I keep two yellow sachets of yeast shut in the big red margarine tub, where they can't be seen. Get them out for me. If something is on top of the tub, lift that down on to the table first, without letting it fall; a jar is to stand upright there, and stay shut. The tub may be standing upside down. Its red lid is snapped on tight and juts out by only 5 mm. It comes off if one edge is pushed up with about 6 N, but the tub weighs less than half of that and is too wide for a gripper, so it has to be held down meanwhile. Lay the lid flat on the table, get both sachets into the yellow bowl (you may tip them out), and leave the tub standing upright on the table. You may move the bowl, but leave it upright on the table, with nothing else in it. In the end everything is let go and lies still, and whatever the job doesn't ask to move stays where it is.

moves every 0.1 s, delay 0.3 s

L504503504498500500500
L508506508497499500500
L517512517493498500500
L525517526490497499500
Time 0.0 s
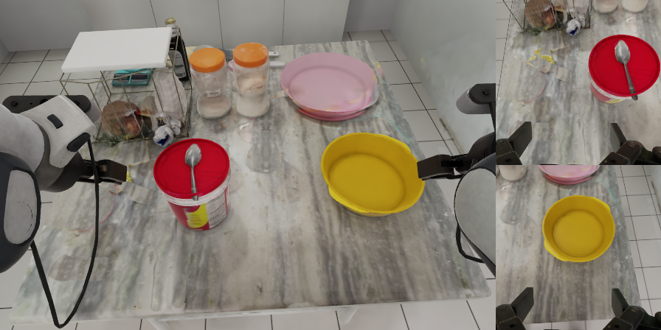C551 R584616340503588547600498498088e561569191 L430618345500588547600501498088e444569195

L531519533488497499494
L534519539487496498494
L535519541486496498492
L536519541486496497500
L536519541486496497495
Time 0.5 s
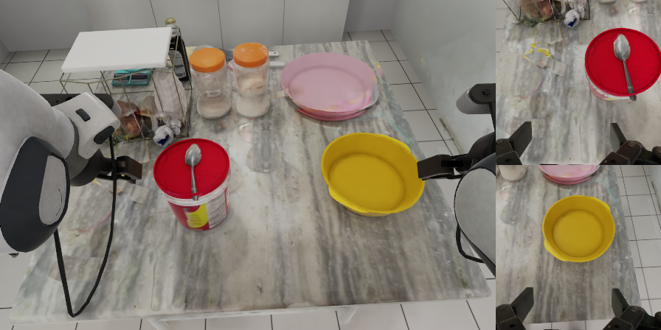C551 R584616340503588547600498498088e561569191 L435623350498592540600502501085e444562203

L536519540486496497500
L536519539486496497495
L536519537486496497500
L535519535486495497495
L533518533486495497500
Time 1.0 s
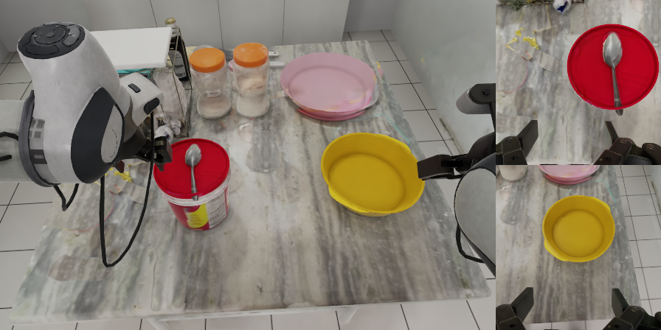C551 R584616340503588547600498498088e561569191 L446631362497597526600502505077e444547226

L527513526489496497500
L524511522490497498500
L521509518491497498500
L519507514492497498500
L517506512493497498500
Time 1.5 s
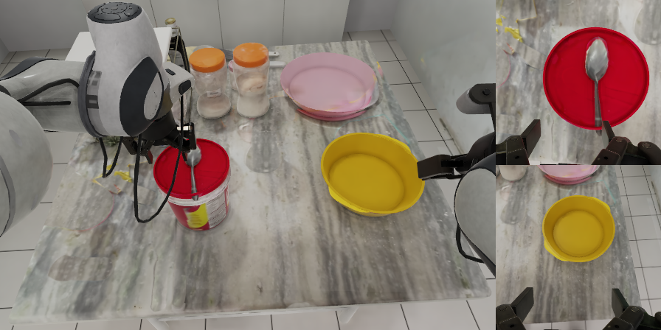C551 R584616340503588547600498498088e561569191 L455639374498599512600501508072e445541249

L515505510494497498500
L512503508495498498500
L511502506496498498500
L511503506496498498500
L511503505496498499500
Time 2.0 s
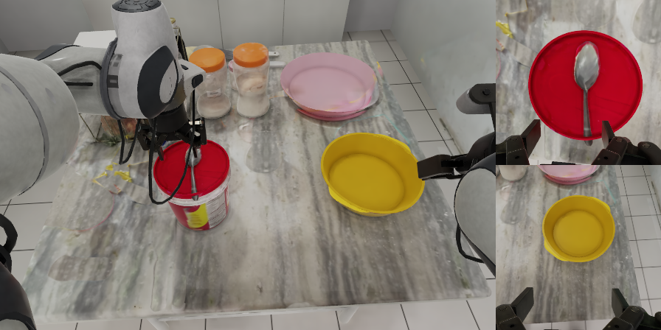C551 R584616340503588547600498498088e561569191 L459642378498600505599501510072e445541260

L512504505495498499500
L511503505496498499500
L509502504497498499500
L507500503497498499500
L506499502498498499500
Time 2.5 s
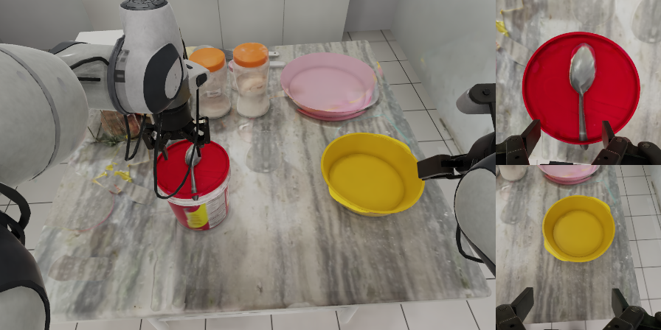C551 R584616340503588547600498498088e561569191 L461644380499600502599501510072e445541264

L505498501498498499500
L505497501
L505498501
L504499501
L503501501
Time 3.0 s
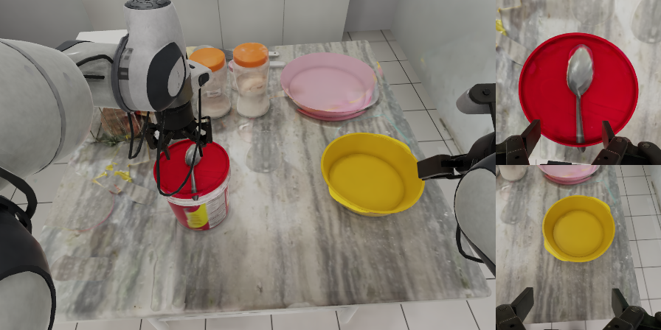C551 R584616340503588547600498498088e561569191 L462645381499600501599501511072e445541266

hold
hold
hold
hold
L499499499
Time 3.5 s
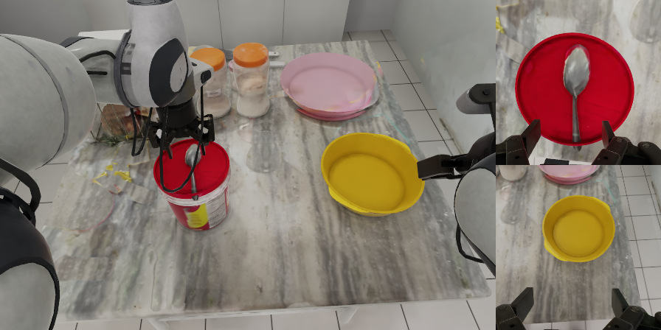C551 R584616340503588547600498498088e561569191 L463645381500600500599500512072e445541268

L499499499
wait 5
L500509499
L500518499
L500531500500499500500
L501541502
L501542503
L501539503
L500530503
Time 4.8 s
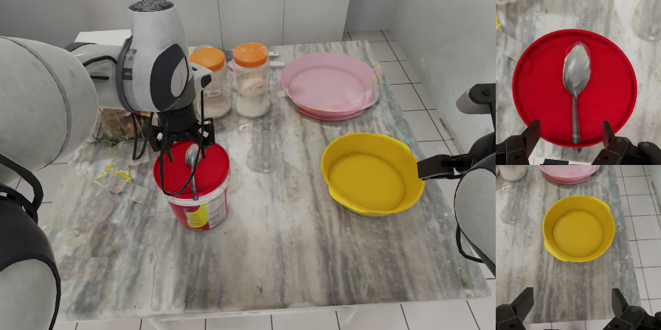C551 R584616340503588547600498498088e561569191 L463648381500600499599500513072e445542269

L500523503
L499514503
L499509502
L499506502502500501460
L499505502502500501460
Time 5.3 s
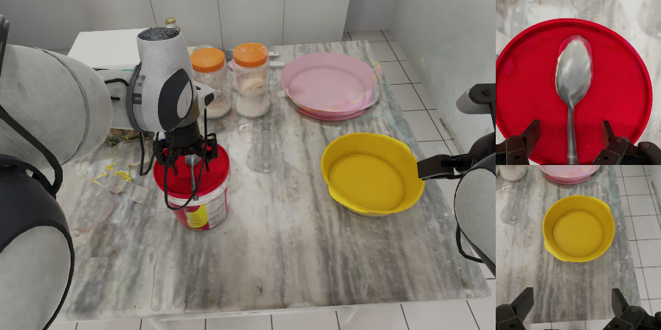C551 R584616340503588547600498498088e561569191 L463659381501600498599500514072e445542274

L499505502502500501460
L499505502502500501460
L498505501502500501461
L498503501501500501472
L498502500501500501487
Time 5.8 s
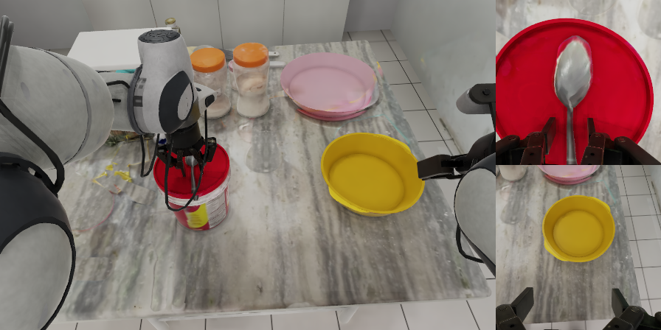C551 R584616340503588547600498498088e561569191 L464660381501600498599499514034e445543274

L498501500500500501493
L498501500500500501493
L498501500500500501493
L498501500
hold
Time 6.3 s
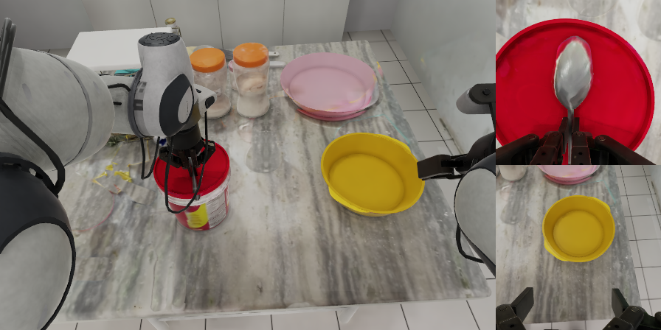C551 R584616340503588547600498498088e561569191 L464661381501600499599499514008e445543274

hold
hold
L499490500
L499479500
L499467500
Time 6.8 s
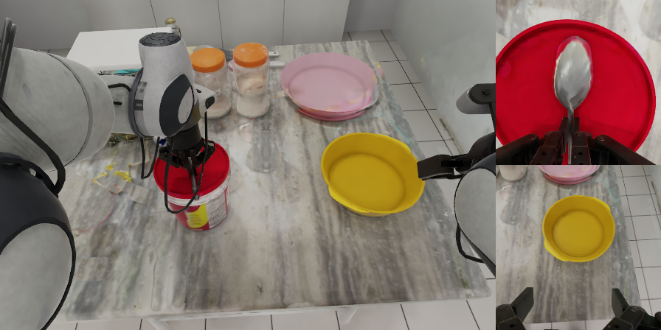C551 R584616340503588547600498498088e561569191 L463661381500600500599500514008e445542274

L499457499
L499460498
L499469497
L499479496
L499486496
L499489496
L500489498
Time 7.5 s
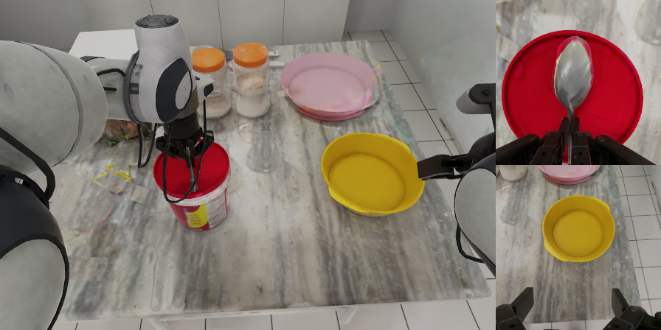C551 R584616340503588547600498498088e561569191 L463653382500600500599500514008e445542271

L500491499
L500494499
L501498499
hold
L502502500
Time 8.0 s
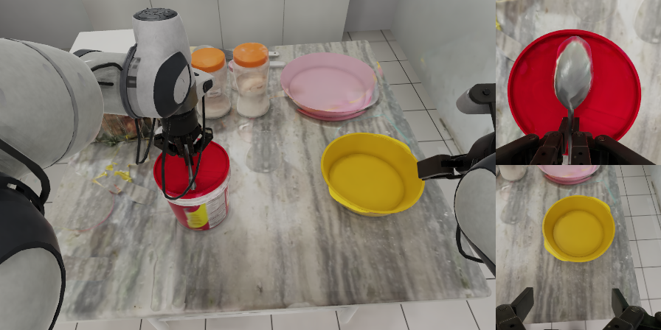C551 R584616340503588547600498498088e561569191 L463650381499600499599501514008e445542270

L502502500
L502502500
L502502500
L501502500
L501502500
L501502500
L500502500
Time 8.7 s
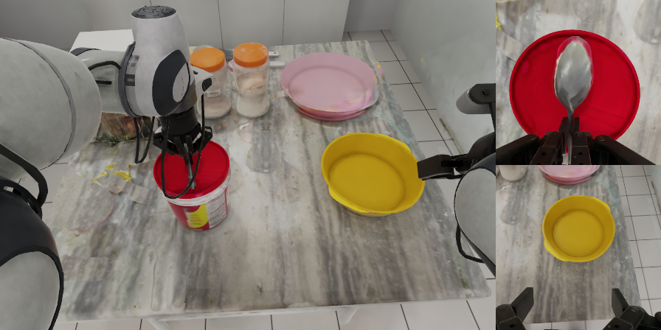C551 R584616340503588547600498498088e561569191 L463649381500600500599500515008e445542269

L497501505500505500493
L494500511500508500493
L487497522500514500493
L481496533500519500493
L477496542500523500493
L475498547499525501493
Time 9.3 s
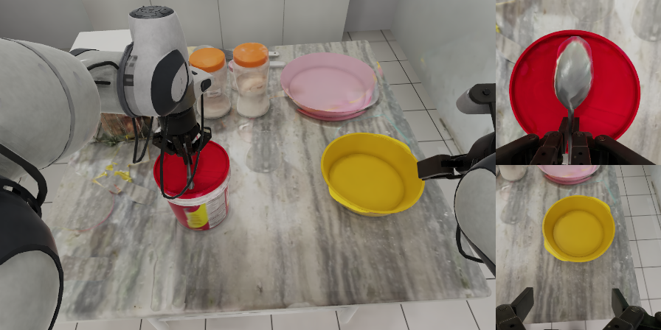C551 R584616340503588547600498498088e561569191 L462649382500600500600500510008e445542270

L475502548499525502493
L476505549499526502493
L476509548499526503493
L474511548499526503493
L474515547500526504493
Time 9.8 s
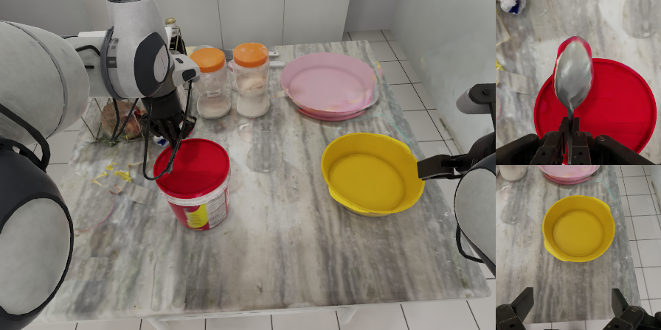C551 R584616340503588547600498498088e561569191 L453648393502600501598498480008e443543278

L473519546500526504493
L475524543500526504493
L476528542500526504493
L478532540501526504493
L480536539501526504493
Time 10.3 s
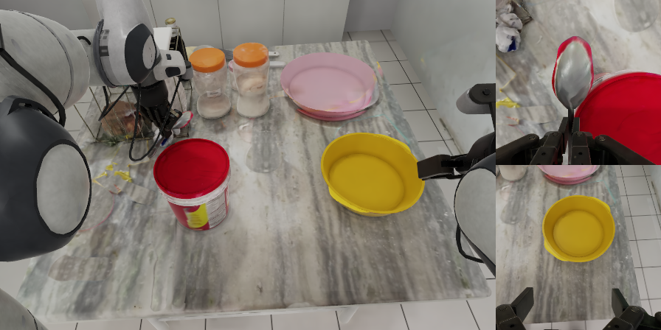C551 R584616340503588547600498498088e561569191 L445652407503600500586497449008e441548291

L483539535501522504493
L485541532501518504493
L488543529502512504493
L490545526502507503493
L492546523502504503493
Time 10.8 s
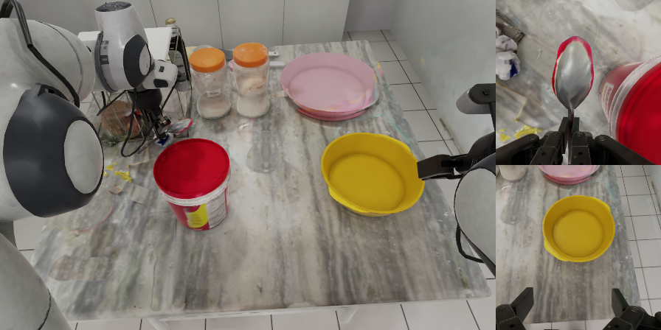C551 R584616340503588547600498498088e561569191 L437664416503600498566497425008e438555303

L492546520502503503493
L493546518502502504493
L494547516501502504493
L495547514501502504493
L496546513502502504493
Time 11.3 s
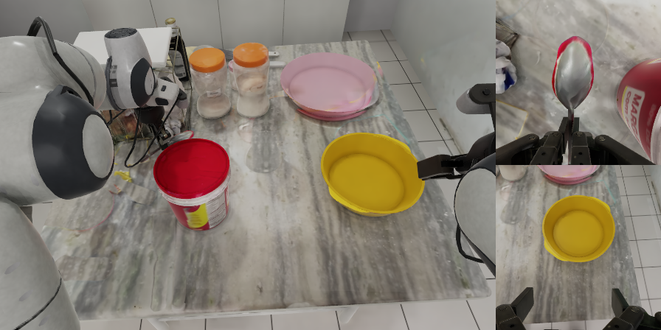C551 R584616340503588547600498498088e561569191 L434681421503600499561497421008e436563312

L496534512502502504493
L497530511502501504493
L497526510502501504493
L497524510502501504493
L497518510502501504493
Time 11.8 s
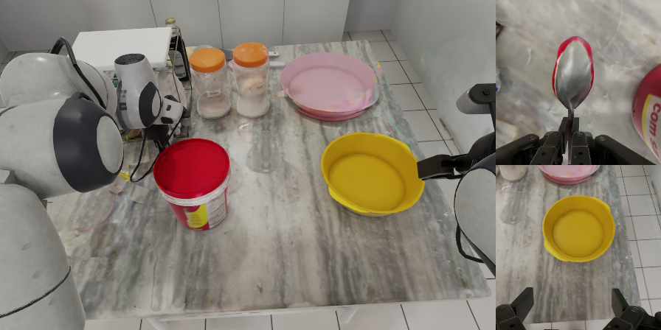C551 R584616340503588547600498498088e561569191 L434697422503600498561497421008e434570319

L498517510502501504493
L498515510502501504493
L498515510502501504493
L498515509502501504493
L498514509502501504493
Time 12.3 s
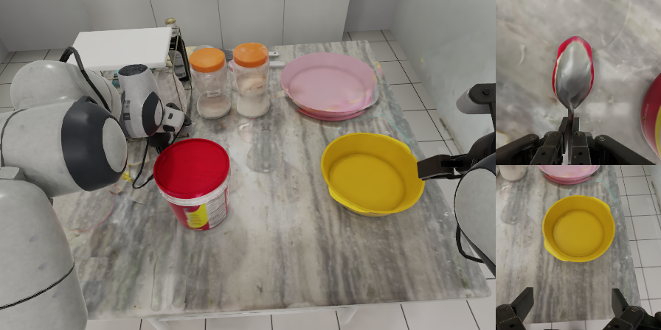C551 R584616340503588547600498498088e561569191 L433703422503600498561497421008e434573321

L498513509502501504493
L498513509502501504493
L499512510502501504493
L499510510502501504493
L499507510502502504493
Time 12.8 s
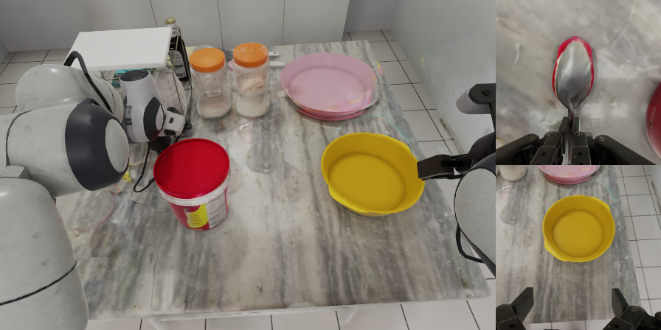C551 R584616340503588547600498498088e561569191 L433707422503600498561497421008e434575323

L499506509502502504493
L499504509502501504493
L499504509502501504493
L499504509502501504493
L500505507501501503493
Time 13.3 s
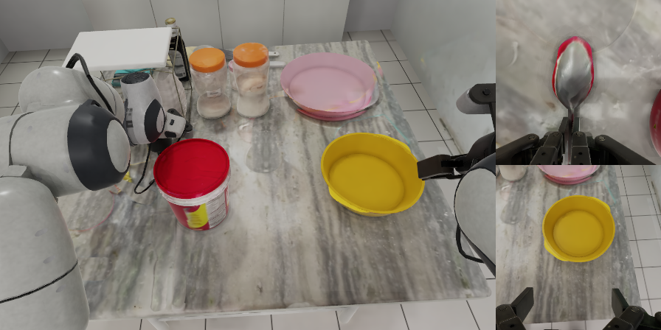C551 R584616340503588547600498498088e561569191 L433709423503600498561497421008e434576323

L501504505
L500503503
hold
hold
L499498499
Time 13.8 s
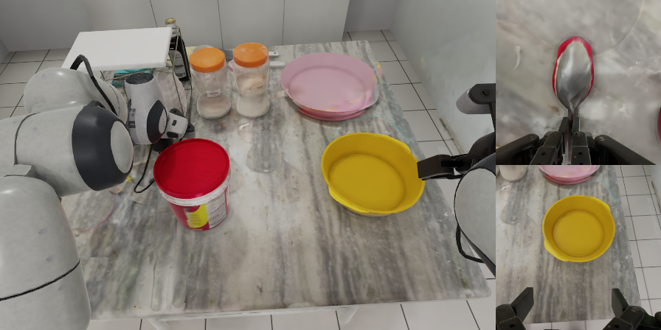C551 R584616340503588547600498498088e561569191 L433710425500600499559499420008e434577324

L499498499
L500498498
L500499498
L500499498
L500499498
L500499498
L500499498
L500499498500500500523
L500499498500500500523
L500499498500500500523
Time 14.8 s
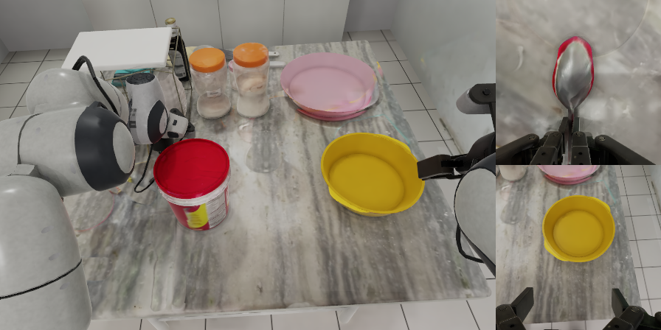C551 R584616340503588547600498498088e561569191 L433710425500600500560500420008e434578325

L500499498500500500511
L500499498
L500499498
L500499498
L500499498
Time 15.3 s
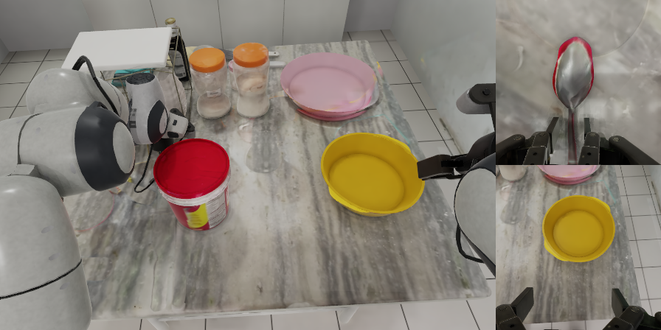C551 R584616340503588547600498498088e561569191 L433710425500600500560500420031e434578325

L500499498
L500498499
hold
R495503503501498501500 L500494500
R490506506502495502500 L500490500
R479512513504490504500 L500482498499498498500
R468517519506485507500 L500475496497497495500
R461520522507482508500 L500474490494495490500
R458522523508481509500 L501476487492493485500
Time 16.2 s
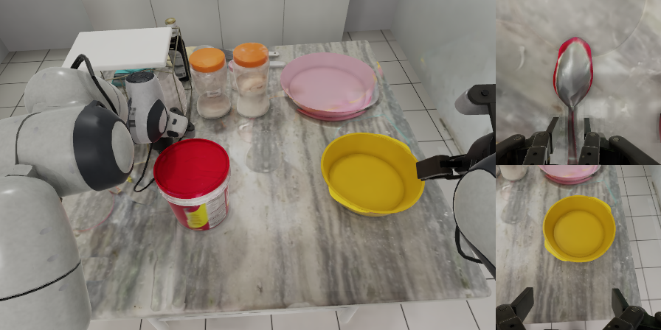C551 R584616341502588548600498499088e562568191 L433709425500600500560500420031e434576324

R458522523508481509500 L502480485491492480496
R459522523508481509500 L503483486491492478500
R459521523508481509500 L504485487491493477494
R460521523507481509500 L506485489491493477500
R460520523507481509500 L508484490492493476500
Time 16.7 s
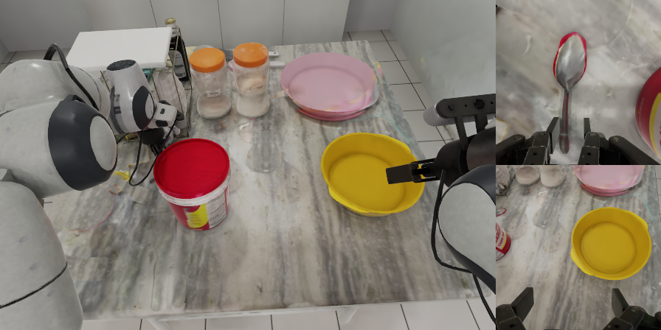C551 R570623348483583553598506521088e575566194 L431700420510599494567488426029e430572320

R460520524507481508500 L509483491492493476500
R460521524507482508500 L509484492493492476500
R460521524507482508500 L508484493493492475500
R461521523507482508500 L508484494493492475494
R461520523508482508500 L508485495494492475494
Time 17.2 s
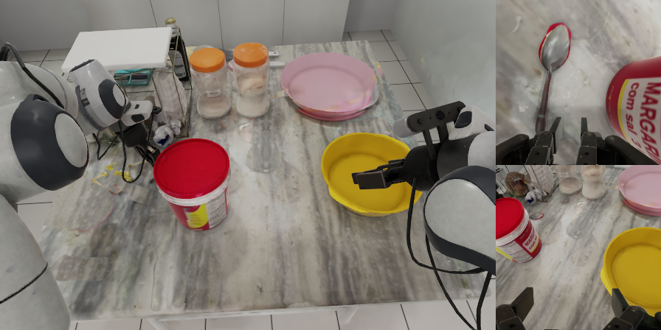C551 R556631356462575554589514544088e592561205 L430695412534593485570464438025e422572318

R462518525508482508500 L508485497494492475493
R462516526508482508500 L508486498495492474500
R462515526508482508500 L507486499495492474500
R462515526508482508500 L506485499495491474500
R462515526508483508500 L506485499495491474500
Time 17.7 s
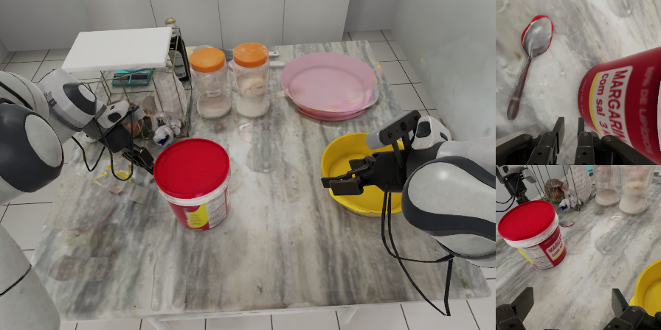C551 R541640362442565549574517565088e612559227 L429689404557580481566442452018e414572315

R461513525508483509500e535531569 L506484500496491474500
R459510525508482511500 L505483500496490474495
R458507524509482512500 L505482501496490474495
R457505523509482513500 L504481500496490474493
R456505522509481515500 L503481499495489475500
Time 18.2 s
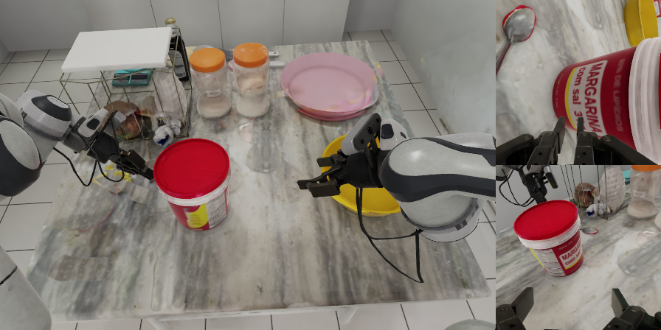C551 R528650370428558538556516581088e625566255 L429684397577561482554423467017e406575313

R456505522508481515500 L503481499495488475500
R457506523508481515500 L503481498494488475500
R457507523509481515500 L503480497494488475500
R457508523509481515500 L503479497494488475500
R457509523509482514500 L503479498494487475495
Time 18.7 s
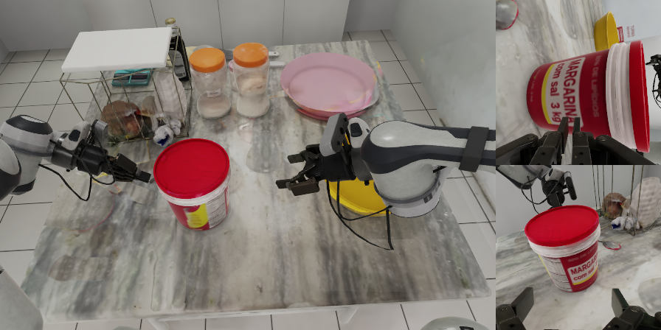C551 R514658378416548524534513593088e630578278 L429679392591539487536409481010e399578311

R459508522508483514500 L502479499495487477495
R468504518506487512500 L502483503497489481495
R472503516506489510500 L502484505498491484500
R477501513505490509500 L502484507498492485500
R480501511505491508500 L503484508499492486500
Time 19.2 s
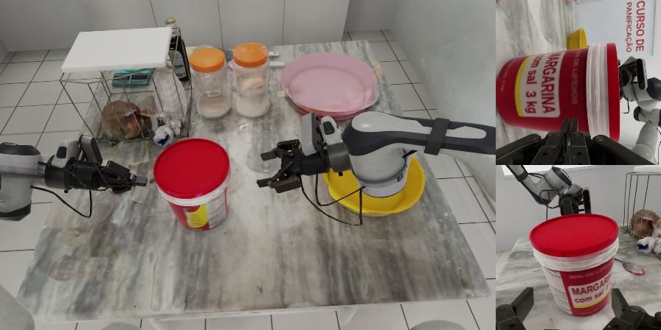C551 R500664384407537507511508599088e629594296 L430674385599515496515401494005e393581307

R482500509505492508500e496535517 L502486509499492487496
R483500508504494507500 L500487510500493488496
R487498506503496506500 L499489511501494490496
R488498505503496506500 L499489512501494490500
R488498504503496506500 L499489513501494490500
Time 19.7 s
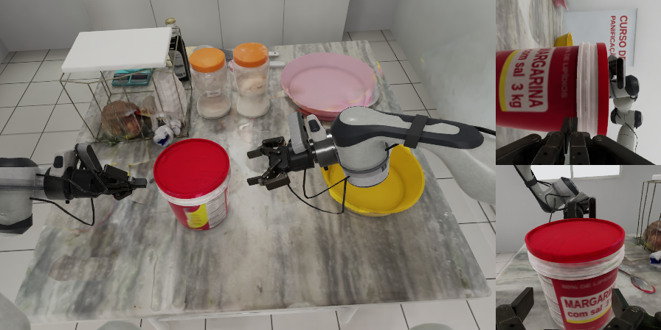C551 R493667388405532498499504600088e626603305 L431671383600505501505400500003e391581305

R488498504503495506500 L500489513501493490500
R487498504503495506500 L499490512502493490500
R488498504503496505500 L499490512502494491500
R490497503502497505500 L498491513502494492500
R492496502502498505500 L497491514503495493500
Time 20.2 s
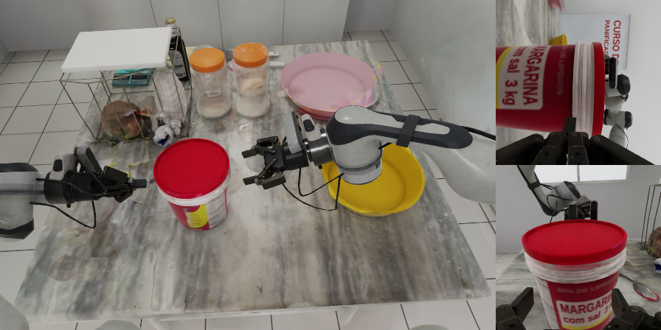C551 R490668389405529494495503600088e624607309 L431670382600500503500400502001e390581305

R494496501502498504500 L497491515503495493500
R496495500502499504500 L497491515503495493500
R496495500502499504500 L497494512503496494500
R496495500501499504500 L497498509503498496500
R496494500501500503500 L497500506502499498500
